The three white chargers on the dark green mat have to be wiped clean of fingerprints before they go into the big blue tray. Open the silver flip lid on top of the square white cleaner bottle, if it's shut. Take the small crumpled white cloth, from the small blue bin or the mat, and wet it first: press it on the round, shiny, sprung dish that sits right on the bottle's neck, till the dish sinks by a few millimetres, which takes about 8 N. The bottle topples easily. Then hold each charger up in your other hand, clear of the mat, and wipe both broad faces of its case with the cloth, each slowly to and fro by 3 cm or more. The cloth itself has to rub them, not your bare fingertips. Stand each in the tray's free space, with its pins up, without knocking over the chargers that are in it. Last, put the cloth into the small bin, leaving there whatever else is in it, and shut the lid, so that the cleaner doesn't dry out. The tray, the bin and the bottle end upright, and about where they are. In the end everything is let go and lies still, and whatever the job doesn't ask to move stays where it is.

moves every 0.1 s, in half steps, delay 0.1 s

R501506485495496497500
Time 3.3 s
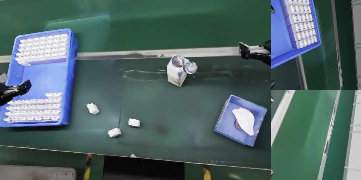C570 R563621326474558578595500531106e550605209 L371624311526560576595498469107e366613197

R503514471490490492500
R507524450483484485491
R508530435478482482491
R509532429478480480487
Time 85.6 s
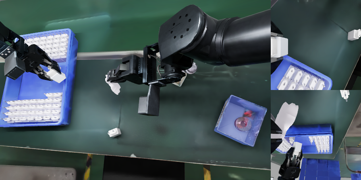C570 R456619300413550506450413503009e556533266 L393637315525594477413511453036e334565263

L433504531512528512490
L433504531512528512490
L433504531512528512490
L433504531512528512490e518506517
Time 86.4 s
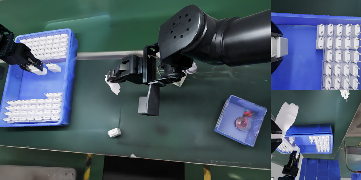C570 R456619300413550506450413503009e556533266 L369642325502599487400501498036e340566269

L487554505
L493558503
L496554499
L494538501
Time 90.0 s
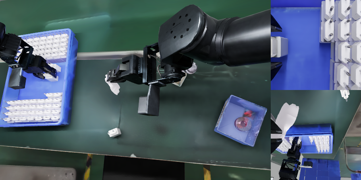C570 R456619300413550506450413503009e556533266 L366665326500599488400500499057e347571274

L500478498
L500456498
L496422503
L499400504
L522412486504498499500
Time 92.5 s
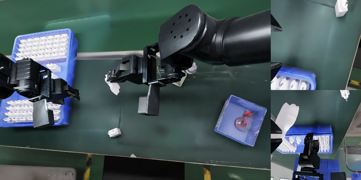C570 R456619300413550506450413503009e556533266 L410645290500600495402499480060e333572259

L534506465
L536506464500498500500
L544508463502494502500
L559510446500496498500
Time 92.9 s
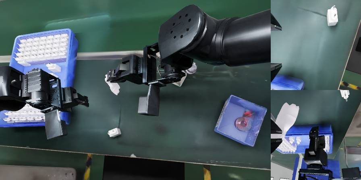C570 R456619300413550506450413503009e556533266 L418647283500600497403499476062e337577260

L536506464
L536506464500498500500
L545508461502494502500
L558510444500494498500
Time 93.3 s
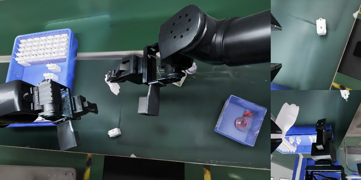C570 R456619300413550506450413503009e556533266 L427648276500600498404499473062e343584261

L534506465
L530506468498498500505
L533506471502496502505e536516519
L536508466e537512521
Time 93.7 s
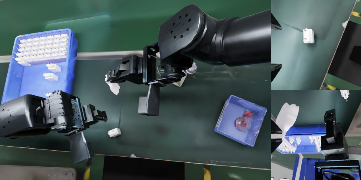C570 R456619300413550506450413503009e556533266 L434649270500600499405500469063e349590262

L528504476502500500500
L521502484
L514504487500498500500
L510504490e518494519
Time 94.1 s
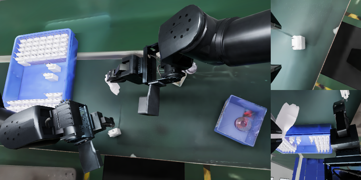C570 R456619300413550506450413503009e556533266 L440650264501600500405500468066e356593265

L510504490e519488525
L509500494
L509500494502498500500
L509500494
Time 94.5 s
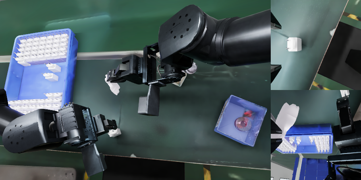C570 R456619300413550506450413503009e556533266 L442651262500600500406500467066e359592268

L510502490e519490523
L508502490e521484526
L504498499
hold
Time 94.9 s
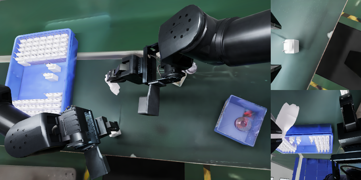C570 R456619300413550506450413503009e556533266 L444651260500600500406500466066e362591271

hold
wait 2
L500520500500500500496
L500538500
L496552499498502502491
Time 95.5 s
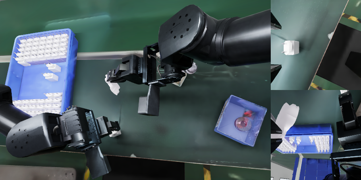C570 R456619300413550506450413503009e556533266 L444653261501600501406501466064e362591271

L497550496498504502493e506502501
L497536496498502502495e507498507
L496528501500500502495
L498526502
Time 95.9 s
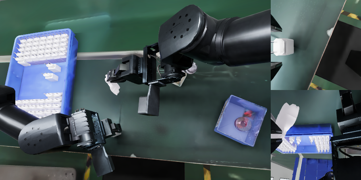C570 R456619300413550506450413503009e556533266 L444661261500600500405500467056e363592270

L498526500
L500520498
L498518498
L499516496
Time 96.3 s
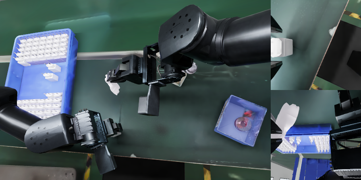C570 R456619300413550506450413503009e556533266 L444666261500600500406500467053e363593270

L497514496
L499512496
L500514498
L500514498
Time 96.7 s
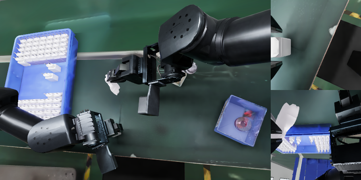C570 R456619300413550506450413503009e556533266 L444668261500600500406500467053e364593269

L498508498500502500460
L499504496500502500460
L500502498500500500460
L498502500500500500464
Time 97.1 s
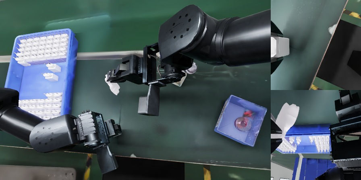C570 R456619300413550506450413503009e556533266 L444669261500600500405500467036e364594269

L498500500500500500464
L498500500500500500464
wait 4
L500478500
L500454500
L505434507500498498490
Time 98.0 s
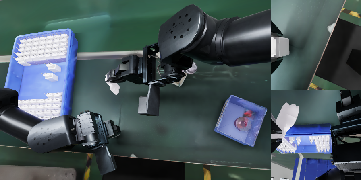C570 R456619300413550506450413503009e556533266 L444667260500600499405499468036e363593269

L504426511499494496490
L504424511499494496490
L502440522494484489490
L503454536491472483490
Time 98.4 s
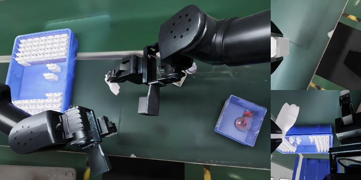C570 R456619300413550506450413503009e556533266 L444653261502600497407501464036e361590271

L499470545489466484490e461482489
L502478540488468482490e464488485
L501480545488468482490
L500482541488466482490
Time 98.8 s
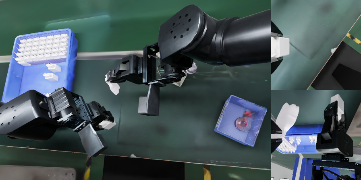C570 R456619300413550506450413503009e556533266 L444647269516598490418508444036e354587269

L500482543488466482490
L500484541486468482490
L498484543488466482490
L498484543489466484490
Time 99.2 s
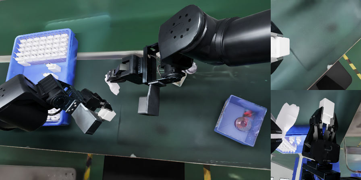C570 R456619300413550506450413503009e556533266 L444644277532594487435511425036e348588263

L498484541487468484490
L500482543486468482490
L498484543486466482490
L498484543486466482490
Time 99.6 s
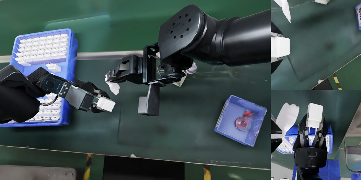C570 R456619300413550506450413503009e556533266 L445640285546588487455510411036e345589258

L498484541487466484490
L498484541489468484490
L501490524494482489490
R499512496 L500492518494484491490
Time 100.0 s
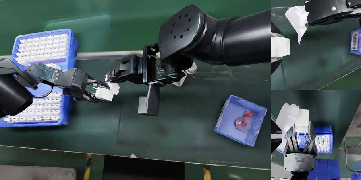C570 R456619300413550506450413503009e556534266 L444637293558581491476506403036e344592253

R500524492 L502490520492482489490
R500528488 L500492522492482491490
R500522490 L501494514495488495490
R498518492 L502496508497494496490
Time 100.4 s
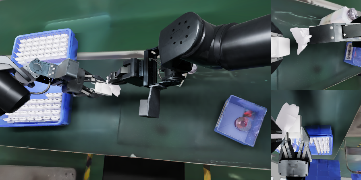C570 R456622299413549506451413502009e556535267 L444636297564577494488503401036e344594251

R499518494 L502496508497494496490
R501518494 L501496506497494496490
R501516494 L501498506497496496490
R499516494 L501498506497496496490
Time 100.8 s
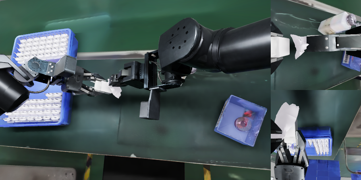C570 R456624299413549506451413502009e556537267 L444635298565575495492501400036e345595250

R499516494 L503496506497496496490
R501512496 L503496504
R502506498
R500504498
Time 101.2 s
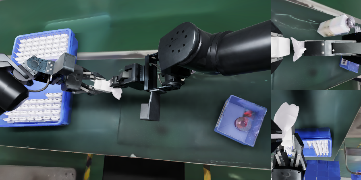C570 R456626298413549506451413503009e556538268 L444635299567574496493500400036e345596250

R500504498
R500504498
R500504498
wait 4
R491510498
R483520495
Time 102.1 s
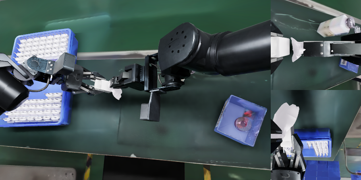C570 R455627298413550506450413503009e555538268 L444635299567574496494500400036e345596250

R484522491
R488520490
R489516496
R485512499
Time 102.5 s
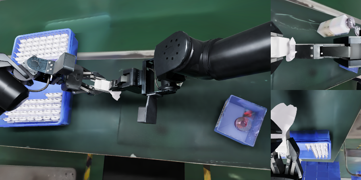C570 R453631297414550506450413503009e553541270 L444635299567574496494500400036e345596250

R488506500
R492504500
R496500509 L504496497
R497500517 L506496497
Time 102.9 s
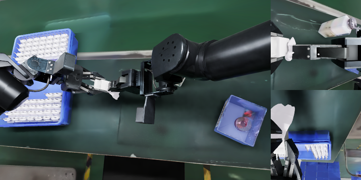C570 R452633297413550506450413503009e552542271 L443635299566575496494499400036e345596250

R497498525 L506496497
R497498529 L505498495
R499496535 L507496493
R498496533 L507496493
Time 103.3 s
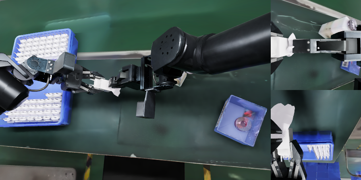C570 R452633301414550505450413503009e550542273 L443635300566575497495500400037e345596250

R498496531 L505498493
R499494527 L505498493
R498492519 L503498495
R497492515 L503500495
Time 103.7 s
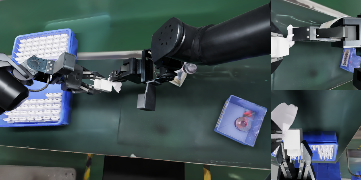C570 R453633306414550506450414503009e548542274 L444635299567574496494500400036e345596250

R494494503
R493496495
R493496483 L496502503
R493498473 L496502503
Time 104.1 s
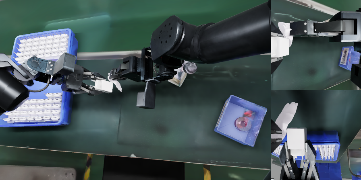C570 R452633308414550506450413503009e547542274 L445635299567574495493500400036e345596250

R493498463 L497502505
R494498456 L497500507
R492498449 L496500509
R491498443494496501492 L496498511
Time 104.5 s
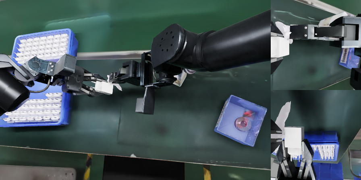C570 R452633304414550509450414502009e550542273 L445635297567574493492498400036e345596250

R490498439494494501492 L496498513504496501490
R490496439494494501492 L497496517506496501490
R492496447493494503492 L500492518506496499490
R499496476 L499494506
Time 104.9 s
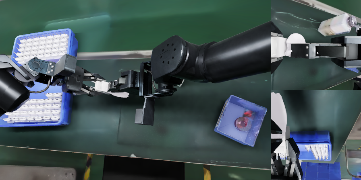C570 R451633296414550507450414502009e552542271 L444636298567575495494499400036e345596249

R498498492 L501496504
R498500500
R496500511
R496502519
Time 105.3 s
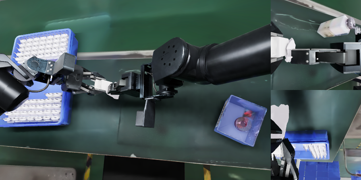C570 R451633295413550506451413503009e552542271 L444635299567574496494500400036e345596249

R497502527
R500500531 L501500496
R498498523 L503500495
R497496517 L503500493
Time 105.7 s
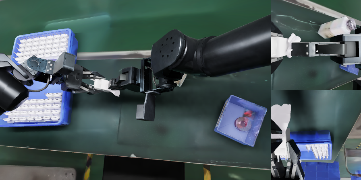C570 R452633299413550505450413503009e550542272 L444635300567574497495500400036e345596249

R497496517 L503500495
R498496519 L501500496
R497496515 L501500496
R496496513
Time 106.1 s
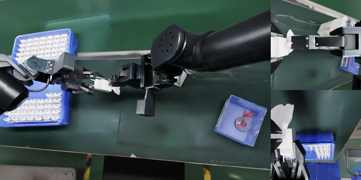C570 R452633302414550505450413503009e549542273 L444635299567574497495500400036e345596249

R497496515
R496496513
R496496511
R496496509
